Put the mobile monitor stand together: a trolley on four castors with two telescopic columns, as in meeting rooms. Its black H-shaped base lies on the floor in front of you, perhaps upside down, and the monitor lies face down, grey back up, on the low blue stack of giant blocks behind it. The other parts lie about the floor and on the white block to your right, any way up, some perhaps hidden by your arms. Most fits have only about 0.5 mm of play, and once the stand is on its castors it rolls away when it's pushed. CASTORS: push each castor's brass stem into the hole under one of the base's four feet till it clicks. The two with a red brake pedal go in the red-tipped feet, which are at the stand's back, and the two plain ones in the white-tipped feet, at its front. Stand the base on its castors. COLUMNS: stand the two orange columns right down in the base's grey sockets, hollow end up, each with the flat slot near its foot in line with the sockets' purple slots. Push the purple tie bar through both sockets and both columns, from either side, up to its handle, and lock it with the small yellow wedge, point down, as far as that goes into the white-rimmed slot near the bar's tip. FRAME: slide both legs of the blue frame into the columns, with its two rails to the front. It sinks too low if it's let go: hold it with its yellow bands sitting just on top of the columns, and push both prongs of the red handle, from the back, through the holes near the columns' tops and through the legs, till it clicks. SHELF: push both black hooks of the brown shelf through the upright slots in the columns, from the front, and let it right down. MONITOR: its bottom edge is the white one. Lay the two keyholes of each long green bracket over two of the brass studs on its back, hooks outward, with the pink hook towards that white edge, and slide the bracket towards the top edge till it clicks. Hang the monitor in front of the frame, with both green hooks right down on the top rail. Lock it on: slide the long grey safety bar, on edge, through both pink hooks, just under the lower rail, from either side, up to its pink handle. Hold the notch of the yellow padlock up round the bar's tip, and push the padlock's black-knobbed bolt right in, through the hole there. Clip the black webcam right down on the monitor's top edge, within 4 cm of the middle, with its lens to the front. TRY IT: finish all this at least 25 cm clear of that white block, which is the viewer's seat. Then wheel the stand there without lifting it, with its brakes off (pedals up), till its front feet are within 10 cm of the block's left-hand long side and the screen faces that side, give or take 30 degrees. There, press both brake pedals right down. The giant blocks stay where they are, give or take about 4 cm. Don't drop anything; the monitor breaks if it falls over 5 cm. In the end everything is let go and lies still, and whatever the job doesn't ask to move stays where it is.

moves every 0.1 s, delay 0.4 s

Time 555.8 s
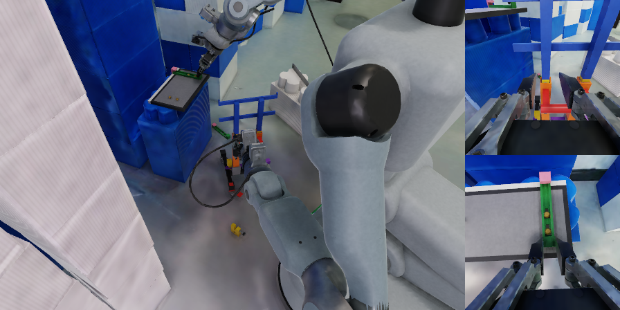C549 R468655481453586518537501593018e584548479 L505674427481526595598500520033e546632272

R501502499
R500500500
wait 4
R500500500500500500515
R500500500500500500515
R500500500500500500513
hold
hold
hold
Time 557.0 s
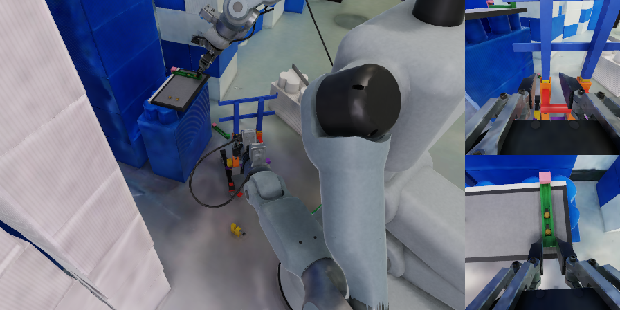C549 R468656481453586518537501593028e583549479 L505674427481526595598500520033e546632272

hold
R507487498
R515475496
R524477502500504501500
R530487507500508501500
R532506510500509500500
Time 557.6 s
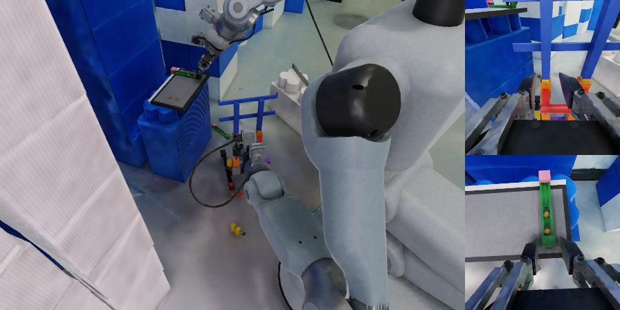C549 R469655481453587518537501593031e586547479 L505674427481526595598500520033e546632272

R529518511500509499500
R527523509499509499500
R522528507499507499500
R518532507500506499500
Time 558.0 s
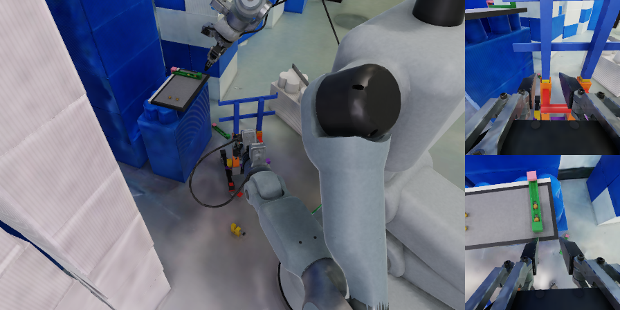C549 R479649484454586523546501589031e593544481 L505674427481526595598500520033e546632272

R517535506500506499500e505527508
R515536505499506499500e504530508
R512537503499506500500
R509535504500505500500
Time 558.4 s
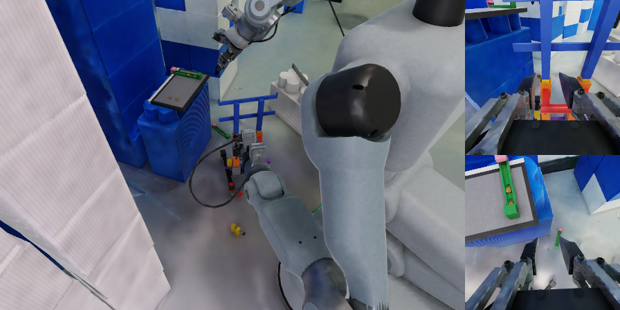C549 R487659487457586528555501583031e597549484 L505674427481526595598500520033e546632272

R509537503500504499515
R508538503500504499515e498529502
R508537503499504500510e500531502
R507538502499504500500
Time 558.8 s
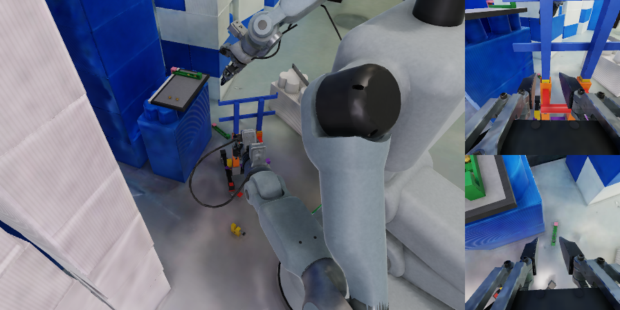C549 R492673489460586531562501578031e597559486 L505674427481526595598500520033e546632272

R506537504500504500500
R506537501
R506538502500503499500
R505538502500503499500e498533496
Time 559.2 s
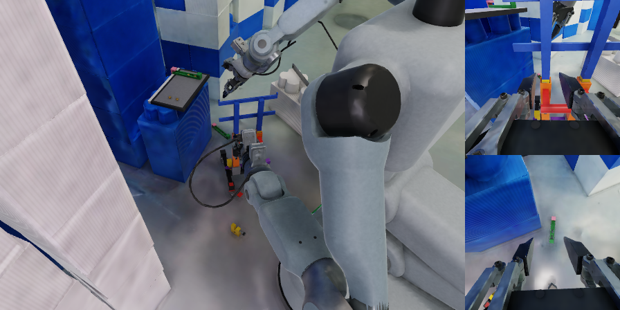C549 R494687491461586533566501575045e595569486 L505674427481526595598500520033e546632272

R504537501500503499500e500535495
R506538501499504500500
R503538502500503500500
R503537501500503500500
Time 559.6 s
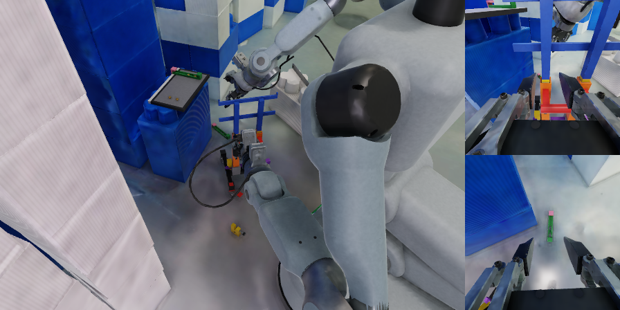C549 R495702491463586535568500573045e592579484 L505674427481526595598500520033e546632272

R503537502
R504538502500502499500e499533489
R504535502500503499500e500533488
R503523500
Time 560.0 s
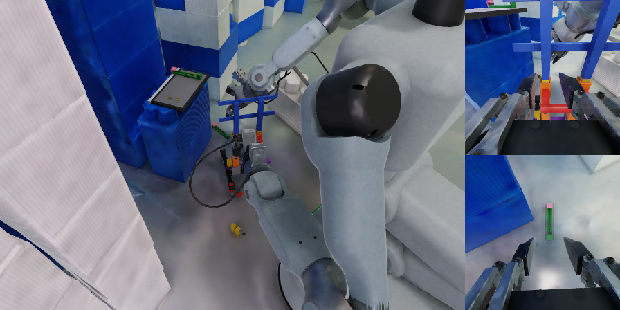C549 R496716492464586536572501570045e591591481 L505674427481526595598500520033e546632272

R501517501
R499516502
R501518500500501500500
R502515500
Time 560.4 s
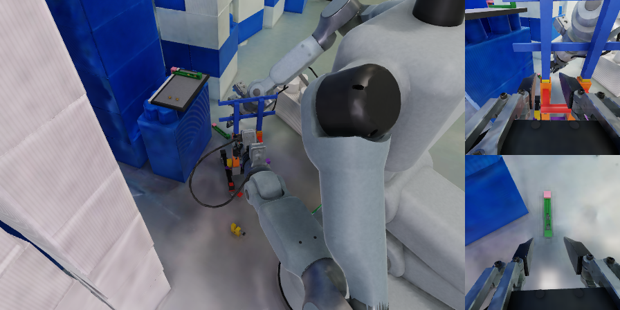C549 R498729492466587536574501568045e589601477 L505674427481526595598500520033e546632272

R502512501e503514494
R501509502501501500500e504514495
R502509501
R502508501
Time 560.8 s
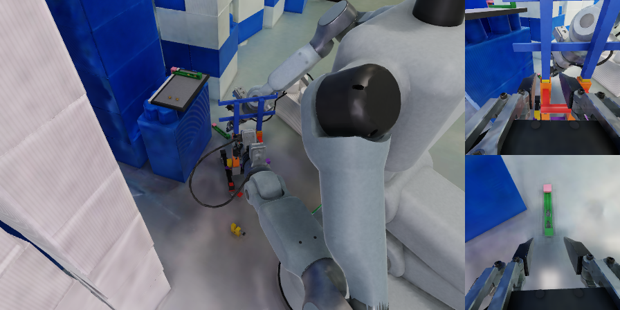C549 R497735492466587537574501567045e588606475 L505674427481526595598500520033e546632272

R500508500
R500507500
R501504500
hold
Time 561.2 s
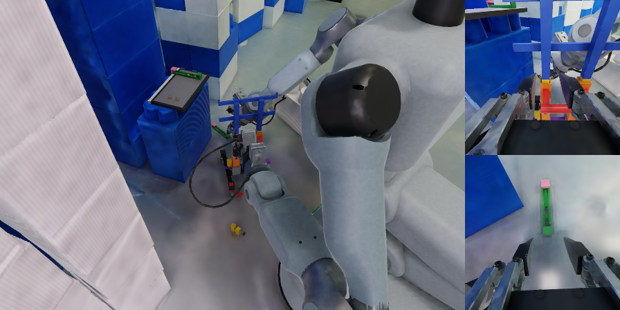C549 R498738492466586538575501566045e589610473 L505674427481526595598500520033e546632272

hold
hold
R498509504500501499500
R495515506
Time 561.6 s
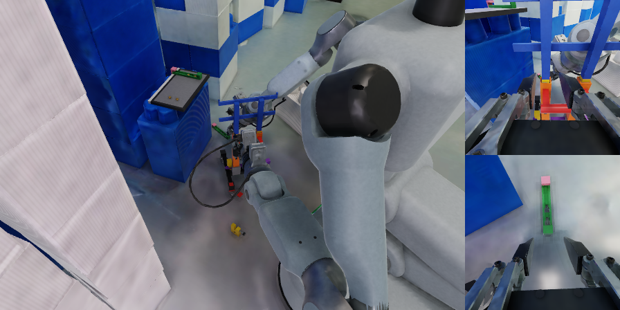C549 R498740492466586538575501566045e587612471 L505674427481526595598500520033e546632272

R496513505
R498511506
R497510506
R497509504e500512491
R499506504e503510494
R500506502
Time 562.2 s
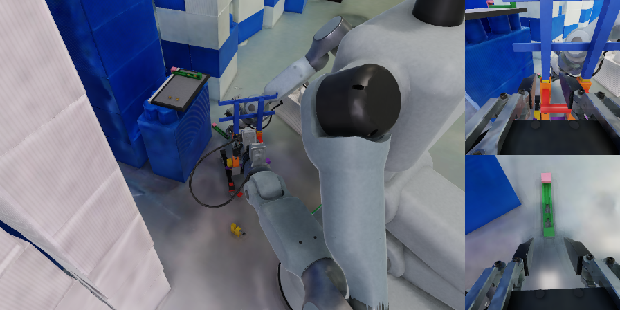C549 R496745494467586538575500566045e585615468 L505674427481526595598500520033e546632272

R498506503
R496506502
R497506503
R499504503
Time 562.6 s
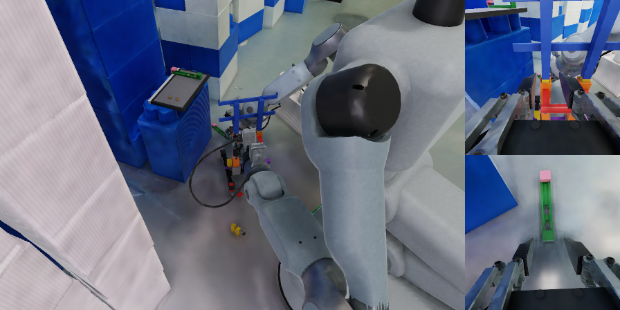C549 R495748496467586538576500566045e584618465 L505674427481526595598500520033e546632272

R500502502500500500460
R500501501500500500460e504504499
R500500500500500500466e504504499
R502501500499501500483
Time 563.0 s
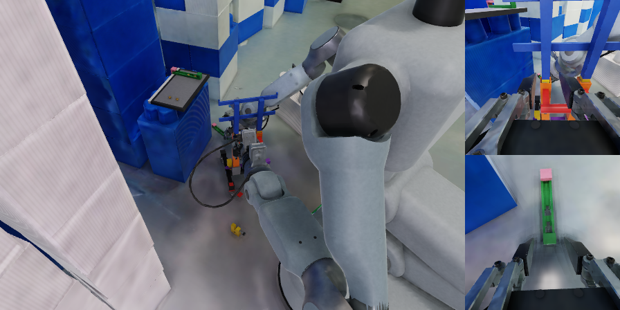C549 R494750496467586538575500566045e583620463 L505674427481526595598500520033e546632272

R503501501499500499483
R502501500500500499483
hold
hold
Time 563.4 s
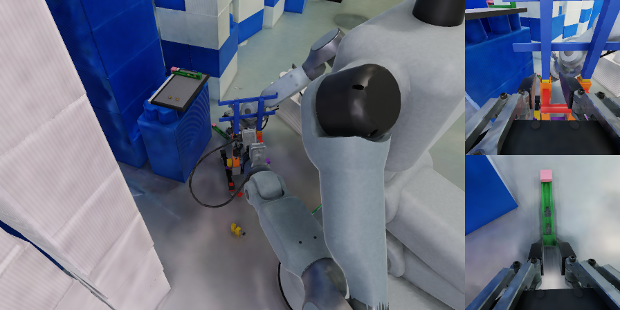C549 R493750496467586538575501566018e584621463 L505674427481526595598500520033e546632272

hold
hold
R502488500 L487507496499495497500
R503476500500499500490 L474514491497489495500
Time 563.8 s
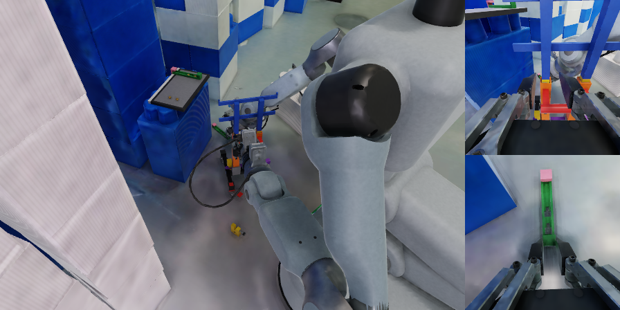C549 R494750497467587538575500566018e584620464 L505674427481526595598500520033e547632272

R499472503 L472515490497489495500
R501468504499497499490 L474514491497489495500
R506465503499496497490 L471516489496488495500
R507464507501496497490e522483519 L473514491497489495500
R508465505500495497490e523485517 L472513491498489495500
R509466502499494497490 L472513491498489495500e500507508
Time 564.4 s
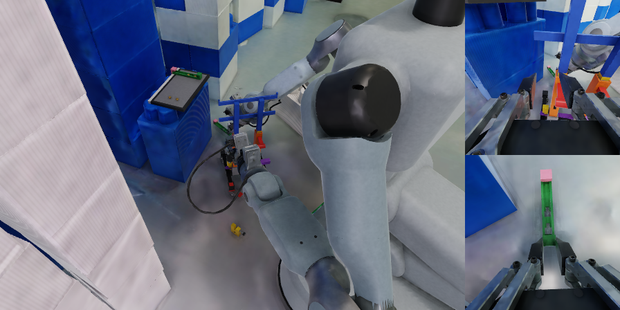C549 R496742496468588536574499568018e589615470 L495680424469532590594495534033e550633274

R510462507500494497490 L472514490497489495500e496507507
R504474505501496498490 L483509495498493497500
R505475504501496498490 L483508495498493497500
R509470501500494496490 L477512492497490495500e496507508
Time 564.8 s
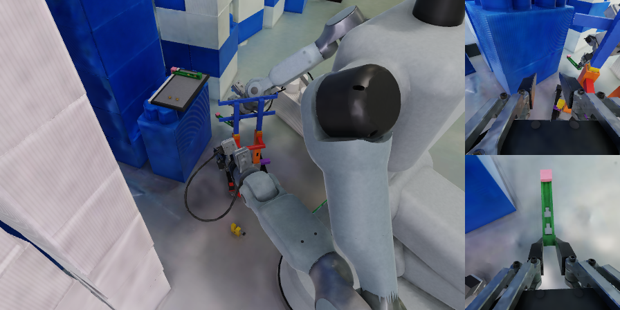C549 R502729499471589534569494572018e596607477 L484685420458538582586489549033e553636277

R511461507500495496490 L472513491497489495500e493508509
R504473505500497499490e511486508 L484508496498494498500
R503474503500496499490e511486506 L483509495499493497500
R507469501500495497490 L477513492498490495500
